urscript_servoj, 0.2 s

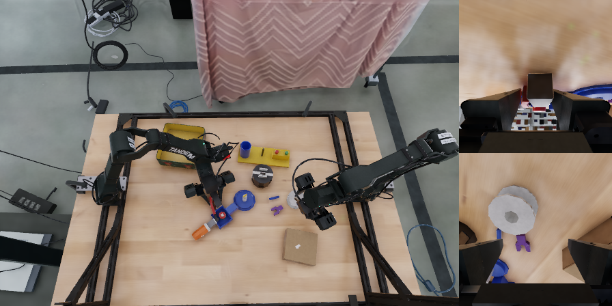R joints 19 65 35 -40 6 -7, -55 -236 72, 0 35 -94, -91 -39 -15, 78. L joints 17 120 68 -34 47 85, -15 79 15, -68 -25 -69, 34 -94 0, 40. Camera -299 27 1019, 43 -1 -90, -2 -100 0
servoj([0.3377, 1.1320, 0.6084, -0.7044, 0.1126, -0.1258]) # right
rq_move(5) # right
servoj([0.3029, 2.0918, 1.1793, -0.5958, 0.8152, 1.4904]) # left
rq_move(126) # left

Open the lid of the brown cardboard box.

servoj([0.7287, 1.2048, 0.7166, -0.7955, 0.3408, -0.1032]) # right
rq_move(0) # right
rq_move(255) # left
